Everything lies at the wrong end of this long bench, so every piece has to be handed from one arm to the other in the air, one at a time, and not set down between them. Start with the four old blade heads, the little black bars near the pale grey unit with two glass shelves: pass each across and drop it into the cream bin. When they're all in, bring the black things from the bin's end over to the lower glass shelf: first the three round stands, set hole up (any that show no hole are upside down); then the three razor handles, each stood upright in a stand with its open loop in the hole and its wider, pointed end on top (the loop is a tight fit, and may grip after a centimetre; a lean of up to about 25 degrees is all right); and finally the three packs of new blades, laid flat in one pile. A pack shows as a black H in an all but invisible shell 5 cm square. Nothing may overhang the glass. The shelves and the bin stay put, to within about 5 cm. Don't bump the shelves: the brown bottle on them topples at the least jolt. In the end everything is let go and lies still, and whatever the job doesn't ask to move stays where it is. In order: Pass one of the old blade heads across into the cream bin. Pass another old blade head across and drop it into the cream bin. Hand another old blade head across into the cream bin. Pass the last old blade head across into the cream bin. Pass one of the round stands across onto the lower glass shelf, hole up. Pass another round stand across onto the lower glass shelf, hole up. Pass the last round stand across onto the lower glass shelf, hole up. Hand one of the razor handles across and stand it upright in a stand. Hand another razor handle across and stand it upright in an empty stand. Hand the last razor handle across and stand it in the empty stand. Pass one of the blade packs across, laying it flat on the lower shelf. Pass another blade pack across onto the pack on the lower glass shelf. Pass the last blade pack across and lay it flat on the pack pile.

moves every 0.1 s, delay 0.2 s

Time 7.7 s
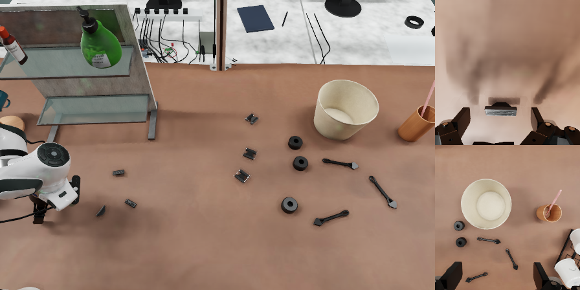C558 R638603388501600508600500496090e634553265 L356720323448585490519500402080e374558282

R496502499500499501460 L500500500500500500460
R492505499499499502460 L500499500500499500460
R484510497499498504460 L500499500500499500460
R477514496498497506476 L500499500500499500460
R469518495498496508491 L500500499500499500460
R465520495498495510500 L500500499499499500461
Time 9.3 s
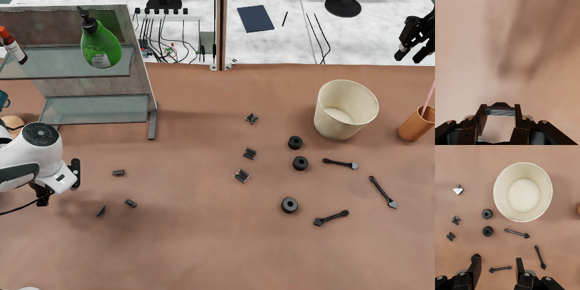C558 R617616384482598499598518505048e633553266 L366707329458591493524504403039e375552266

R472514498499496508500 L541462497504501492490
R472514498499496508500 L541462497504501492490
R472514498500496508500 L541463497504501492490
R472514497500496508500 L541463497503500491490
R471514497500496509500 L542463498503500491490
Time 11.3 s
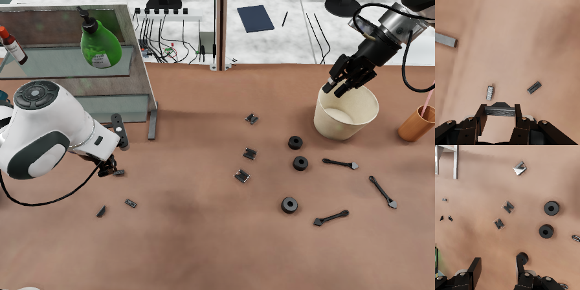C558 R577640378450585481583553519048e629556275 L428678344503599514536512408039e375550247

R463519497499496511500 L560501508501499489490
R463519496499496511500 L560500507501498489490
R463518496498496511500 L560500507500498489490
R463518496498496511500 L560500507500498489490
R463518497498496511500 L560500508501498489490
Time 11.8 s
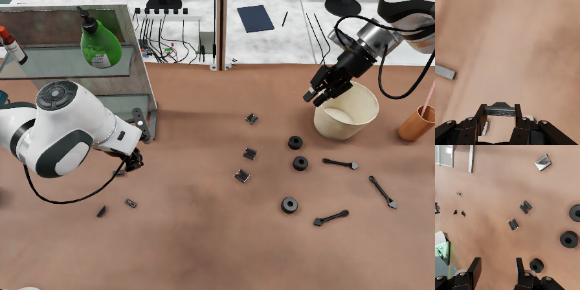C558 R565648376442578475575563522048e628559281 L446679348515597518540511409039e380551256

R462518498499496511500 L560500508501498489490
R462517498499496511500 L560500508501498489490
R461516499498496510500 L560500507501499489490
R461516500498496510500 L560499508501499489490
R461515502498496511500 L560499508501498489490
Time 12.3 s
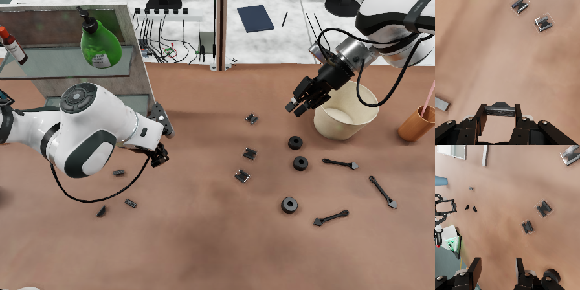C558 R554655373436570468566571524048e626563287 L464679353527594522543509410039e386553264

R461515502498496511500 L560499508501498489490
R461516503498496512500 L560499507501498489490
R461516502498496512500 L560500507501498489490
R460516502498497511500 L560500507501498489490
R460515501498497511500 L560499508501498488490
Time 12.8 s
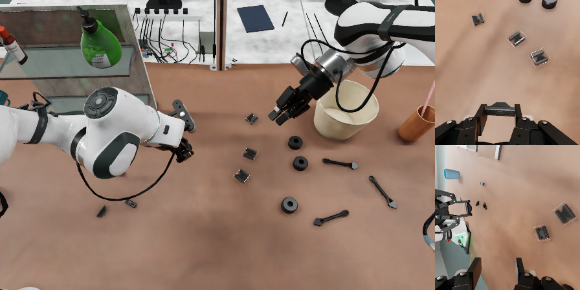C558 R542662371431562462557579524048e624568294 L482679358537589527546507411039e392557273

R461514500499497510500 L559499508501498489490
R464513500500498508500 L555499507500498489490
R470509501500499507500 L546499505500499492490
R475506501500500506500 L540498503500499493490
R479503502500500505500 L535497502500499494490
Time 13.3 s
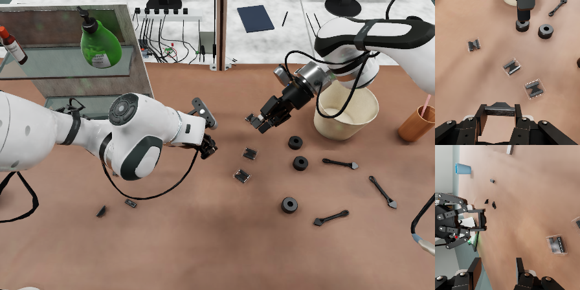C558 R531670369428554457548584525048e621574301 L500679362547583530549504413039e399562281

R482502502501501504500 L532496500500499494490
R483501503501501504500 L528496499500499495490
R484500503501501503500 L525496498500499495490
R486499503501501503500 L520496497499500496490
R487499503501501503500 L519496496499500497490
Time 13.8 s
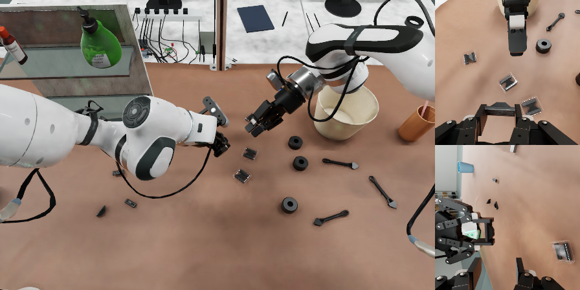C558 R526672367427552455546586524048e620576303 L509680364552579532550503413039e403566285

R487500503501501503500 L518496496499500497490
R487500503501501503500 L519495497499499497490
R486501502501501503500 L520496496500499496490
R487500503501502503500 L518496495500500497490
R488499504501502503500 L515497494
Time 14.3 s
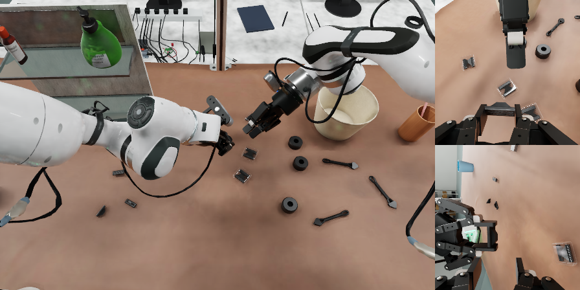C558 R525673367427552455545586525048e619577304 L512679366553578533550502413039e405568287

R490498504501502503500 L512497494
R491497504501501503500 L511496495
R491497504501501503500 L510496494
R492497504500501503500 L510496494
R491497504500501503500 L510496494
R491497504500501503500 L510496494
R492497504500501503500 L510496494
R492497503500501503500 L510497494
R492497503500501503500 L510497494
R492497503501501503500 L508497494
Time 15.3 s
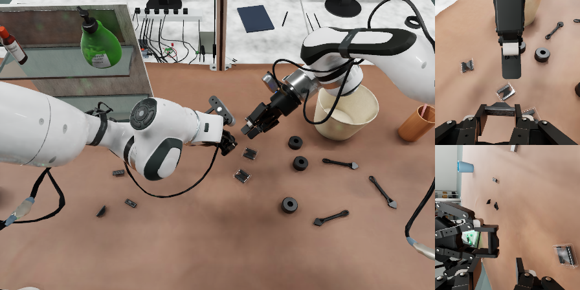C558 R524674367427552455545586525048e619577304 L514679366554577533550502413039e406569287

R492496503501501503500 L507498496
R492496503501501503500 L505498496
R492496503500501503500 L505498497
R492496503500501503500 L505498497
R492496503500501503500 L505498496
R492496503500501503500 L505498496
R492496503500501503500 L505498496
R493497503 L505498496
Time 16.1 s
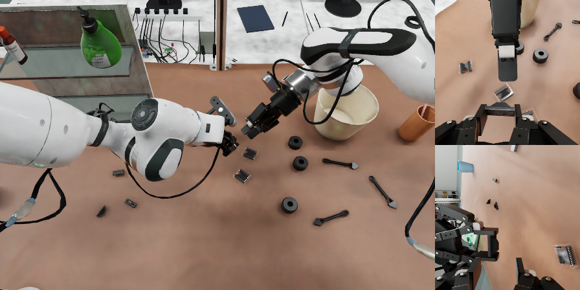C558 R524674367427551455545586525048e618577304 L515679365555577533550501413039e406569287

R495499502 L505498496
R497500502 L505498497
R498500501 L504498498
R498500501
hold
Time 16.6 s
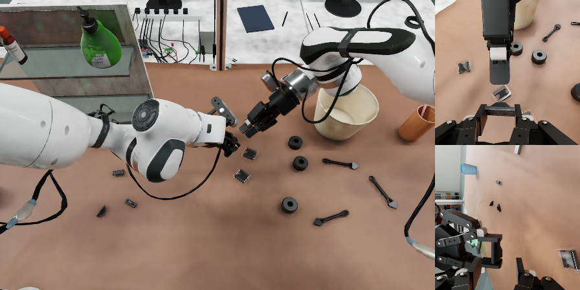C558 R522673367426550456544587524048e618578304 L516679364555577532551500414039e407569287

hold
hold
hold
hold
hold
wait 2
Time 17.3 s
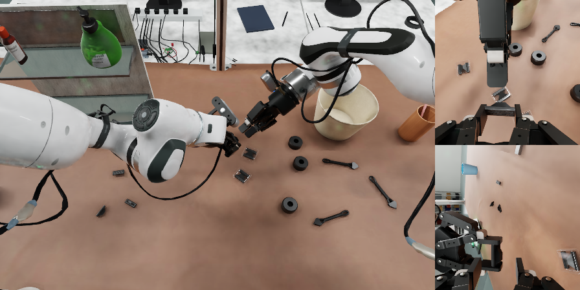C558 R522673367425550456543587525048e618578304 L516678364555577533550500414039e407569287

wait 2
R495503497
R490505494
R487507491
R486508490
R489507490
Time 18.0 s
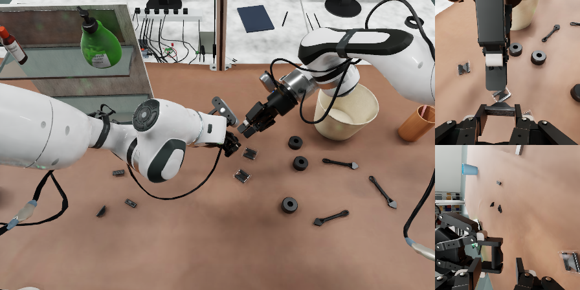C558 R520673367425549456543587525048e618578305 L516678364555577533550501413039e407569287

R492506491
R494505492
R495504492
R495504492
R496504492
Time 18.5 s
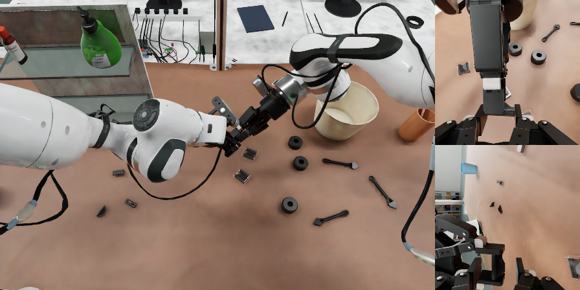C558 R515676365425550456543587525048e616579305 L516678364555577532550501413039e407569287

R499504493
R501503494
R502502495
R503501495
R503501495
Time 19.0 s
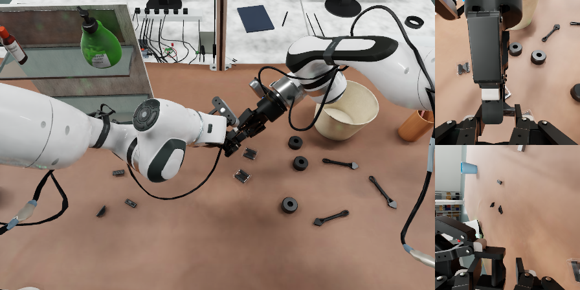C558 R513677364425549456543587525048e615580305 L516678364555577532550501413039e407569287

R503501495
R503501495
R503501495
R503500495
R503499496
R503498497
R503497498
R502496498
R502496498
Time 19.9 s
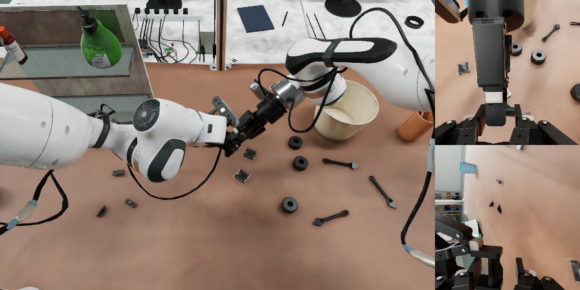C558 R514678363425550456543587524048e615580305 L516678364555577532550501413039e407569287

R502496498501501500460
R502497499501501500460
R502498499500500500460
R502498498500500500470
R503498499500500500483
R503498499500500500483
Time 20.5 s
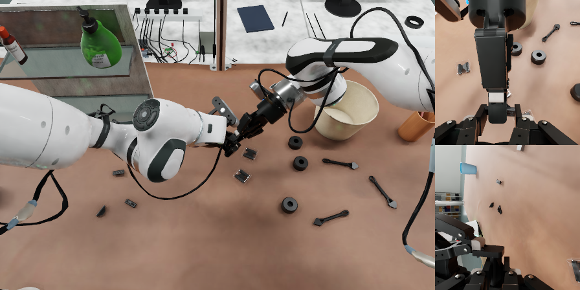C558 R513677363425550456543587525017e615579304 L516679364555577532550501413039e407569287

R503498499500500500483 L499500500500500500540
R503498499 L499499500500500500540
R503498499 L499499500500500500540
R503498499 L499499500500500500533
R502498499 L493492496499499500521
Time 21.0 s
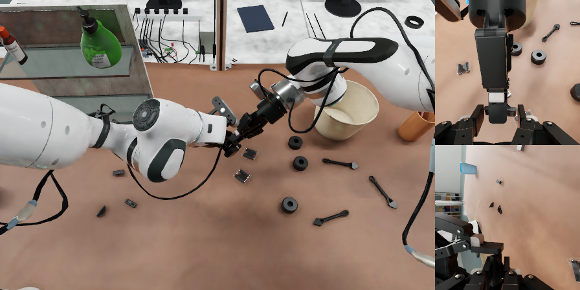C558 R513677363425550456543587525017e615579304 L516679364555577532550501413054e407569286

R501498500 L486485492499498499509
R505496503 L474481486496495499500
R510493506 L462478479493493499500
R520491511501500498490 L450485474489489500500
R529488515502500497490 L443492471486485500500
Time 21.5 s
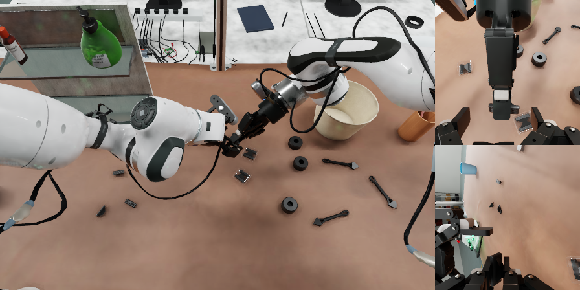C558 R515677363425550457543587525017e616578304 L515676364555577533552498415081e405567285

R539490517504500495490 L441502470484482500500
R546494517506499493490 L442509470483480499500
R550499516508498490490 L444513471482480499500
R551502515508498489490 L444514472482479499500
R550503515509498488490 L445514474482479499500
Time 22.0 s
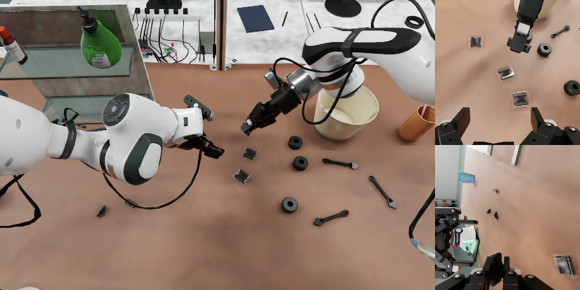C558 R522673370424552462545585526017e619576302 L501675358552581529565484426081e397561279

R549504516509499488490 L445513475482478499500
R549505517510499488490 L445512475482478499500
R549506518510500488490 L445511475483478499500
R549506519510500488490 L444511475483478500500
R549505519510500488490 L444511475483478500500
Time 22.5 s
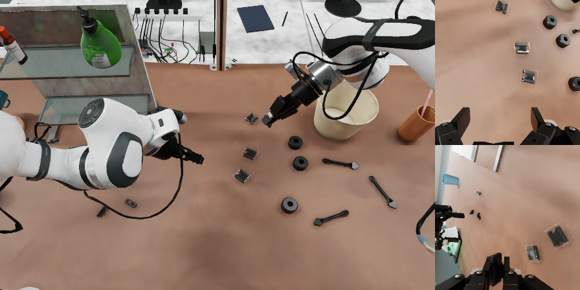C558 R539672377429563470554577534017e622571298 L484682351548585521581467451081e392557275

R549505519510500488490 L444512476483478500500
R549504520510500487490 L443512476483478500500
R549504520510500487490 L442512477484478501500
R549504520510500487490 L441513478484477503500
R549503520510500488490 L441513478485476504500
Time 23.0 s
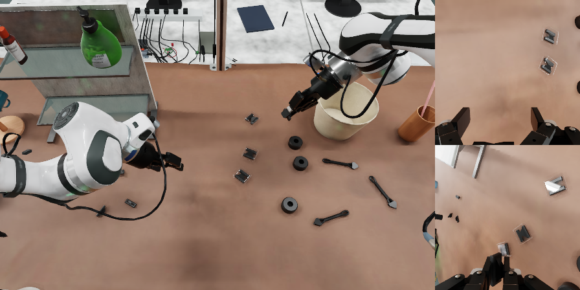C558 R557672385436574481564565541017e625567294 L467689343546588512589456485081e388554268

R549504521510500488490 L442513477485475505500
R549504521510500488490 L442513477486475506500
R549505521510500487490 L441512477486475506500
R549506521510500487490 L440512477486476507500
R548506521509500487490 L439513477486476507500
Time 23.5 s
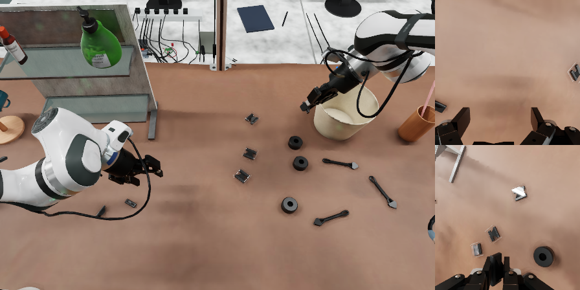C558 R574673393444583493572552546017e627565291 L451695337541591506589459520081e385553264

R548507521509500488490 L439513477486476507500
R548508521509500488490 L439514476486476508500
R548509522509500487490 L439514476485477508500
R548510521509500487490 L440514476485477508500
R546511521509500487490 L441515476486476507500
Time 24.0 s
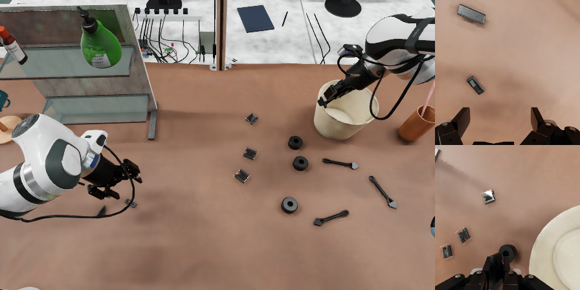C558 R588675400453588504578539549017e629563289 L436700332537593500581468549081e383552262

R546512522509500487490 L442517476486476507500
R544512521508499488490 L446522476486477508500
R539512519507499489490 L452524478487480508500
R530510516505499490490 L463522482489484507500
R522509514503499492490 L472524485491488505500
